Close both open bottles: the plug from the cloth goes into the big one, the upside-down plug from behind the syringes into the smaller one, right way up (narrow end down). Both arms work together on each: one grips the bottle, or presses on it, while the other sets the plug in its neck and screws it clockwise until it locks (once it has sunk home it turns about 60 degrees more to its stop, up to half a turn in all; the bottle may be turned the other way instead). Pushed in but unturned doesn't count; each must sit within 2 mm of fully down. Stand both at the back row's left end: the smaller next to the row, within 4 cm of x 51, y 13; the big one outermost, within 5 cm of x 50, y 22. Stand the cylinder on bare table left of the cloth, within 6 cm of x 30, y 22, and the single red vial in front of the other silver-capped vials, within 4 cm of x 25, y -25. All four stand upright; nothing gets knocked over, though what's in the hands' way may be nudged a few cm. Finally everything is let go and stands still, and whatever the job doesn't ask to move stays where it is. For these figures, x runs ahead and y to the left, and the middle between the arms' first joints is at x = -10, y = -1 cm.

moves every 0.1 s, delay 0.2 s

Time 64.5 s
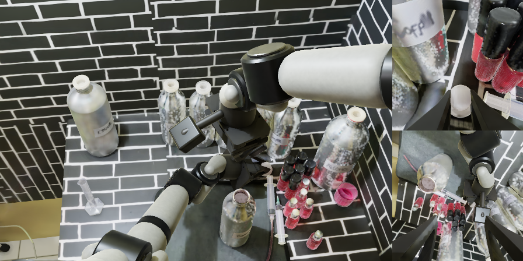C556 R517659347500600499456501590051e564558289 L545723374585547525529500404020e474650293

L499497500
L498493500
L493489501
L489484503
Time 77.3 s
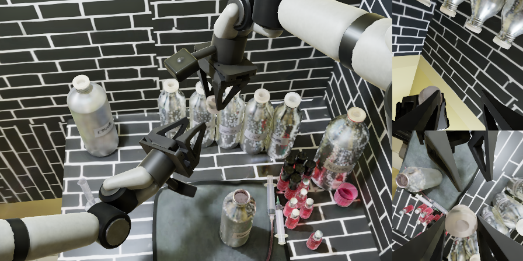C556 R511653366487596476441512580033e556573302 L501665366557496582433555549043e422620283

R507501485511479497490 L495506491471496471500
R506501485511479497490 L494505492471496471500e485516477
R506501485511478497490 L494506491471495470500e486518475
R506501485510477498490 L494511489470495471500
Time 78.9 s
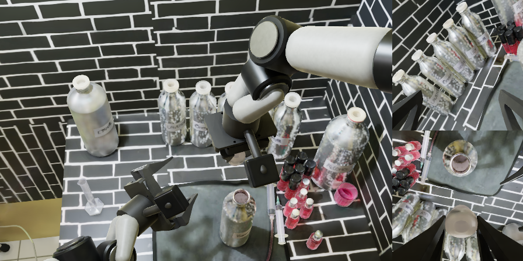C556 R519661342500600500407500463033e564563294 L496679340566519573557549435084e409635253

R504507485500476500490 L515523465487500480500e510526474
R505507484500476500490 L523520468487500480500
R504506486499479501490 L526514475488500482500
R504505489499482501490e506502498 L525513478490500484500
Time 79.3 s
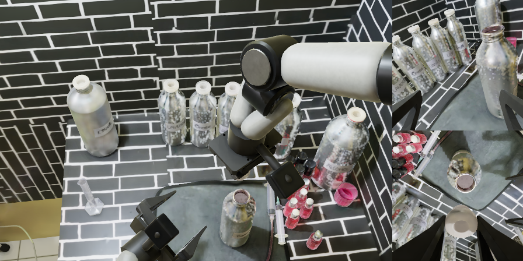C556 R521664336501600500426501433033e567565294 L501687328571511570567521429084e412641245

R503503492499488500490e502499498 L518508485493500488500e515521481
R503503494500492499490 L513507489495500492500e512516482
R501500499501496500490 L505504495497499496500
L503500498
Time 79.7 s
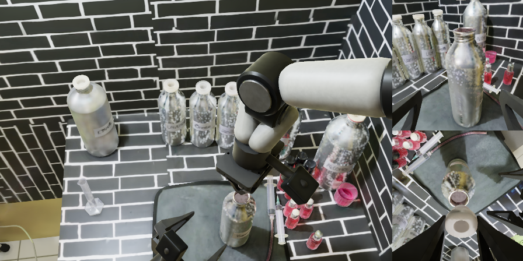C556 R523666332500600499439499421033e569566294 L508692321573507568568502427084e417649240

hold
hold
hold
hold
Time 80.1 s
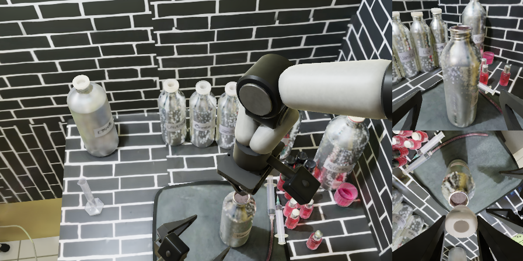C556 R523666332500600498440499420033e570566294 L509692321573506568569500427084e418650238

hold
R500502500 L503501502
R500503501 L506501504
R499505501 L511502508
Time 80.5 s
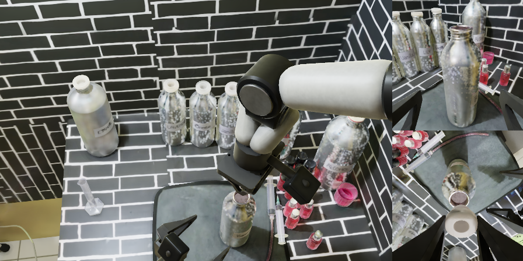C556 R523666332500600499440499420033e570566294 L509692321573506569569500427084e419651238

R499507502 L516504511
R499507502 L519504515e520519498
R499507501 L523502516e523520499
R499507502 L520503516
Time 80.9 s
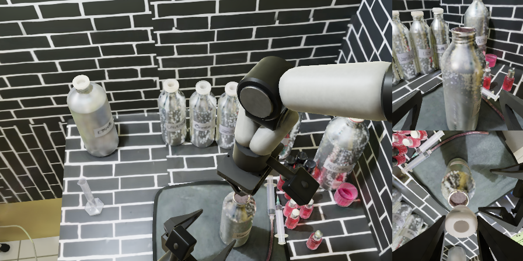C556 R522667332499600498440498420033e570567294 L515692326572506569569499428084e423655239

R500508503 L519504514
R501509503 L516501513
R501509503 L515500511
R501508503 L511501506
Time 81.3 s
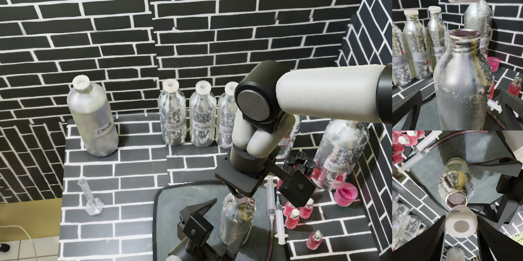C556 R521669332498600498440498420033e570569295 L521693332571506570570499429084e430661240

R501506503 L508502503
R501504502 L505501501500501502469
R502503502 L504502499500501502469
R502502502 L503500499501501501481e502502498
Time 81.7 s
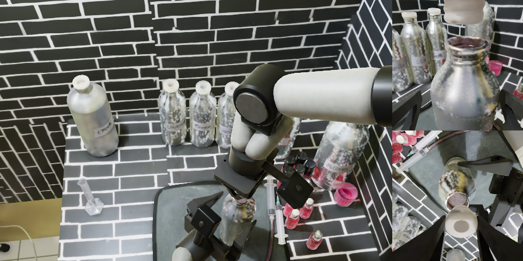C556 R521671333498600498440498420033e569570296 L523693335571506570570499429073e433663241

R501502502 L502500499501501501490
R501502501 L502500499500501500490
L501501499500501501490
hold
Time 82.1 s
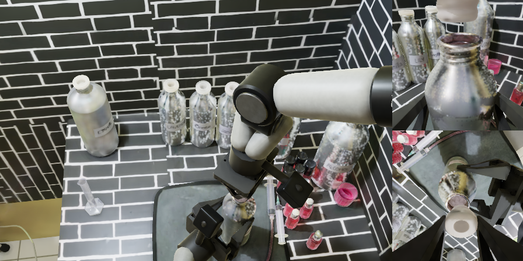C556 R521671333499600499440498420033e569570296 L524694334572507569569499428064e434663241

hold
hold
hold
R502502501
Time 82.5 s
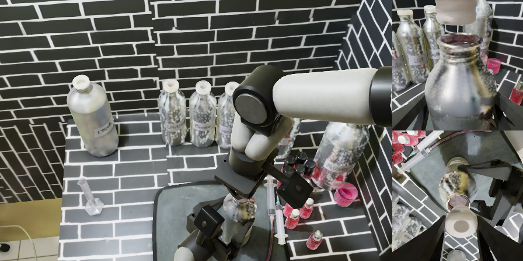C556 R521672333499600499440499420033e569570297 L524694334572507569569500428064e434663241

R504504502
R503506501
R502507500
R500505499
R500506500
R500506501
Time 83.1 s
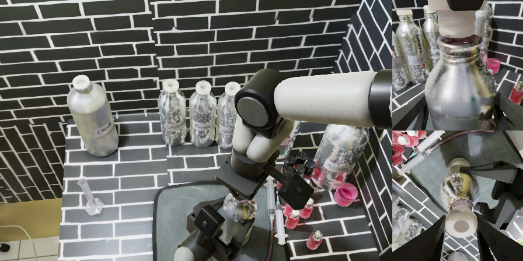C556 R522674333499600499440498420033e569572297 L524694334572507569569500427064e434663241

R501506500
R499507500
R499506500
R499505500
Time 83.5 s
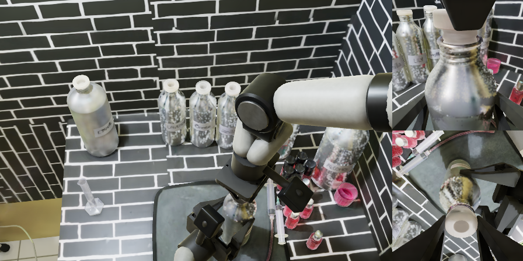C556 R523677333499600499440498420033e569573298 L524694334572507569569500428064e434663241

R499506500
R500500500
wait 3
R500500500500512500490
R500501499500524500490
R500502500500529501490
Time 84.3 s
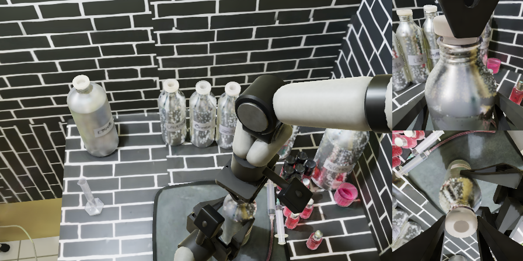C556 R523677333500600499436499423033e569573298 L524694334572507569569500428064e434663241

R499503500500529501490
R500504500500530500490
R500504500500530500490
R500504500500529501490
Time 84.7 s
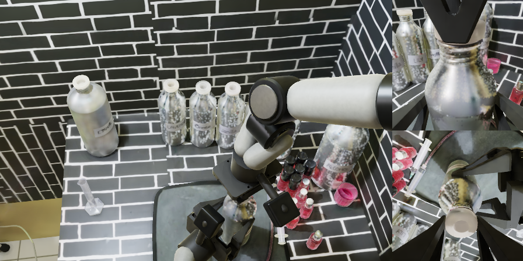C556 R522678333500600499410499456033e571572296 L524694334572507569569500428064e434663241

R501504501501529500490
R501503500501530500490e503494494
R502503500500530500490e502494494
R501500499500529500490
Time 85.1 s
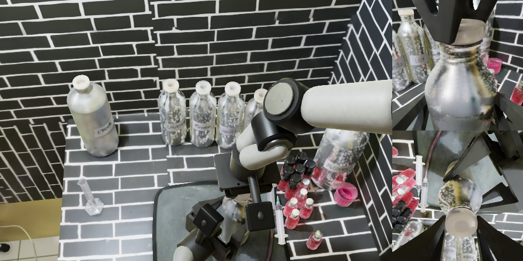C556 R522678334499600499400499497033e573570294 L524694335572507569569500428064e434663241

R501499499500529500490
R502500500500529500490
R501501500500529501490
R501502500501529500490
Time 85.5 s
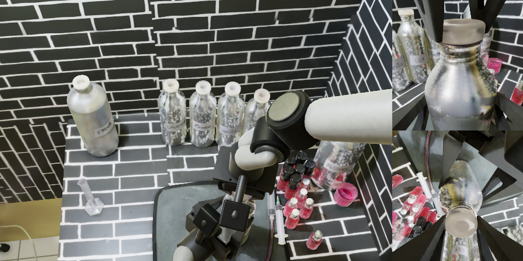C556 R522678334500600499407500537033e574569292 L524694335572507569569500428064e434663241

R500502499500529500490
R499501499500529501490
R500500500500500500490
R500500500500500500490
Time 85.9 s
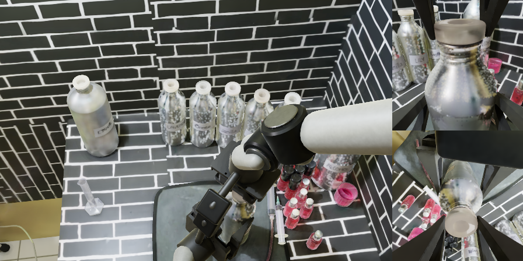C556 R522678334501600500430501571033e575569292 L524694335572507569569500428064e434663241

R500500499500504500490
R500500500500505500490
hold
hold
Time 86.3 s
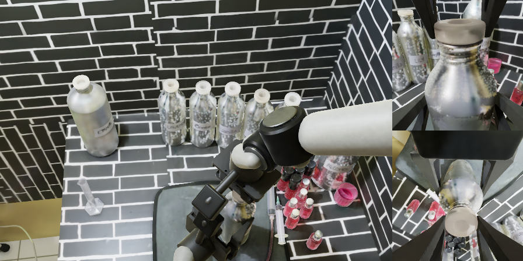C556 R522678334501600500430501571033e575569292 L524694334572507569569500428064e434663241

R499500499500500501514
R499500499500500501513
R499500500500500500510
hold
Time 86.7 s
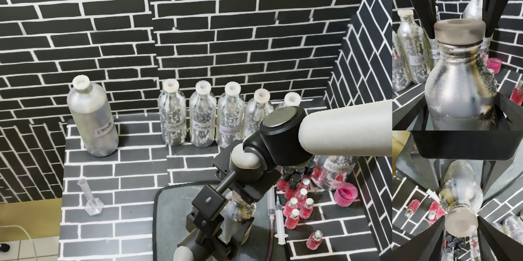C556 R522678334501600499430501571043e575569292 L524694334572507569569500428064e434663241

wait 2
R500498500
R500497500
R500492500
R500486500
R499477503 L499499500
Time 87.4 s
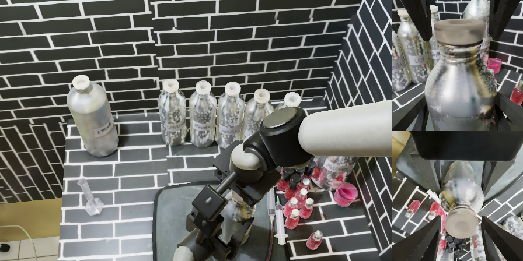C556 R523678334501600500430501571043e575568291 L524694334572507569569500428064e434663241

R496472505 L499498501500498500490
R494471510 L495495503500496500490
R494473512 L492491506500494500490
R494478513 L484488511501491500490
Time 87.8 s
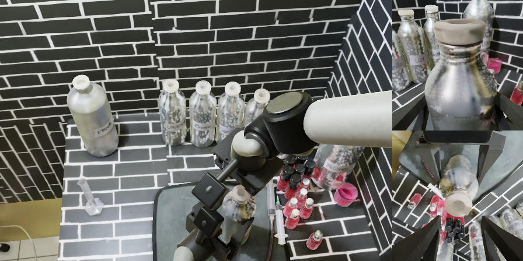C556 R522669336502600500430501571043e576565289 L523694335571508570571500429064e434663240

R497482515 L478486516502488499490e504503487
R497490509 L469489522501486499490e505505485
R497494504 L464492524501486499490
R497497501 L459493527501486499490
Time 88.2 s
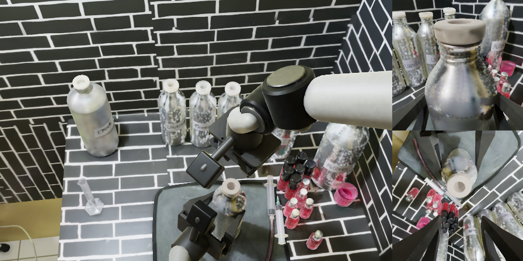C556 R521662341502600500430501572043e575563288 L515691339560508579580500439064e434663238

R497498500 L454493531501485499490e507505491
R498498500 L453494531501485500490e512508489
R498498499 L456496528501486499490
R498499499 L458496527501488498490
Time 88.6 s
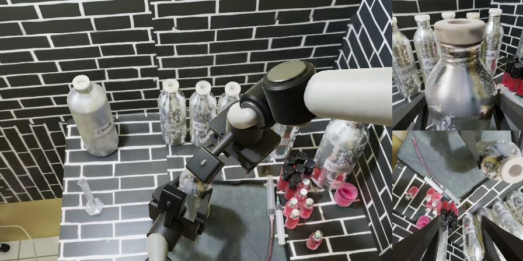C556 R520662341502600500430501572043e575563288 L497691350543508590590502457064e435665235

R498499500 L453496530501486499490
R498499500 L452494532502485500490e520511501
L454495532502486500490e526513502
L463496531502489499490
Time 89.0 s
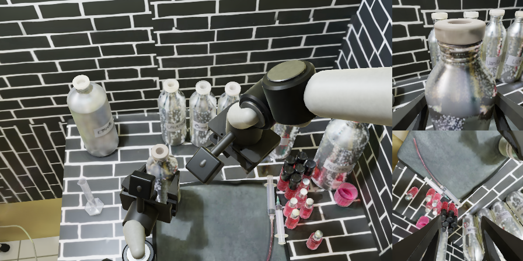C556 R520661341501600500430501572043e575563288 L479691359526509596597500474064e439667235

L471498532501491500490
L479495536501493500490
L484491539502495500490e522506529
L493490542503497499490e524505532
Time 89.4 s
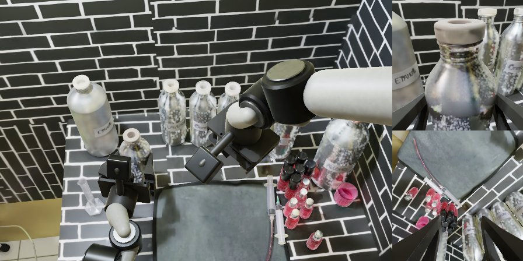C556 R520661341501600500430501571043e575563288 L468694370514510599599500486064e447670241

L499493542
L504493539
L504492537
L504493531
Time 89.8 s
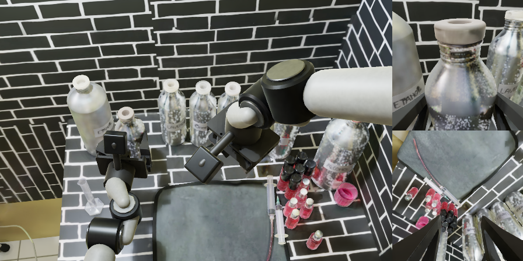C556 R520661341501600500430501571043e575563288 L466695384510509599599499490064e453671252

L503494525
L501498516e511498515
L501498510e510499509
L498499505
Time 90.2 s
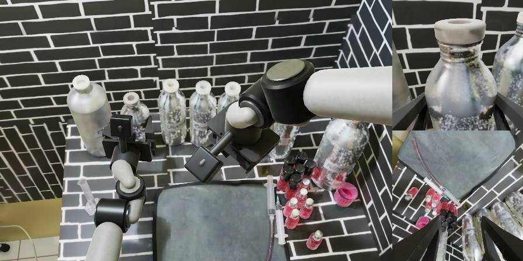C556 R520661341501600500430501571043e575563288 L468695393512508599599499488064e456670261

L497500503
L496500503
L496500502
L497500502
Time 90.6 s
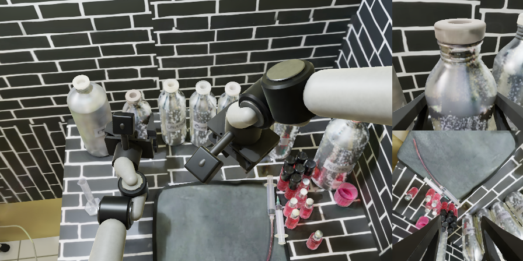C556 R520661341501600500430501571043e575563288 L468695394511506599599499489064e458669263

L497500501
L496500501
L496500501
L497500501
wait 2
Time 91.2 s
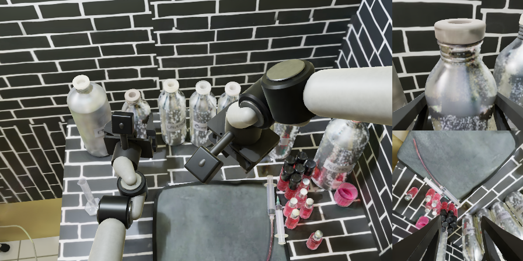C556 R520661341501600500430501571043e575563288 L468695395511506599599499489064e458669263

hold
L499500500500500501514
L500500500500500500513
L500500500500500500510
hold
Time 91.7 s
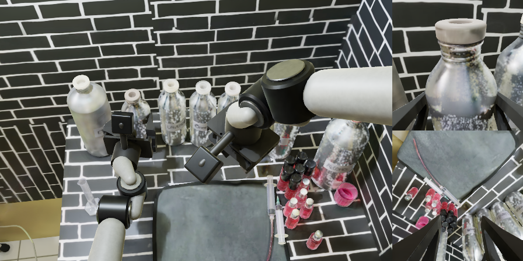C556 R520661341501600500430501571043e575563288 L468695395511506599599500489074e458669263

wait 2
L500498497
L499497493
L498496484
L497497476
L496498469
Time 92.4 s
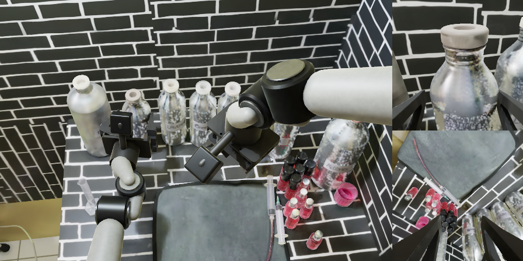C556 R520661341501600500430501571043e575563288 L467693393511506599599501489075e457670260

L497498466
L499498468
L498499471
L499499479e503503477
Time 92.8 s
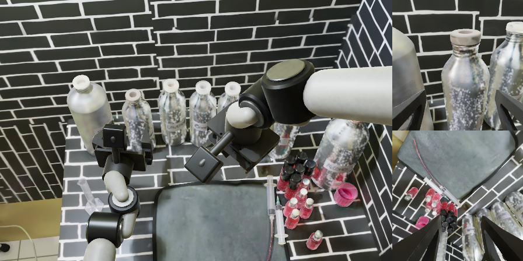C556 R520661341501600500430501571043e575563288 L465690381511506599599501489075e454672249

L499499485e506503483
L500500493
L500500497
hold
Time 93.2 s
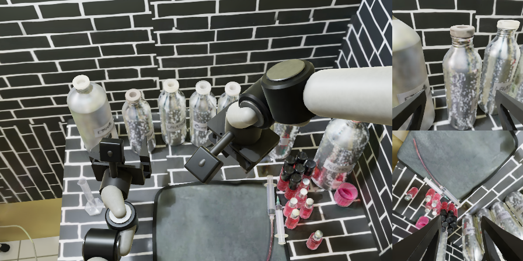C556 R520661341501600500430501571043e575563288 L465690375511507599599499489075e454673242

hold
hold
hold
hold
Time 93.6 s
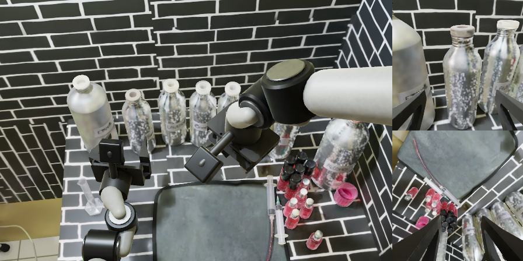C556 R520661341501600500430501571043e575563288 L465690375511507599599500489075e454673242

hold
hold
hold
hold
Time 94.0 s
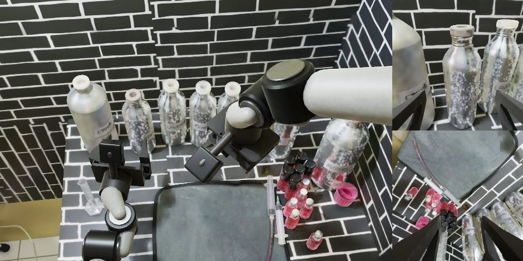C556 R520661341501600500430501571044e575563288 L465690375511507599599500489075e454673242

hold
hold
hold
hold
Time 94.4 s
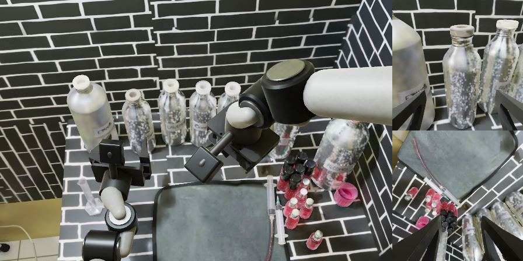C556 R520661341501600500430501571044e575563288 L465690375511507599599500489075e454673242

done
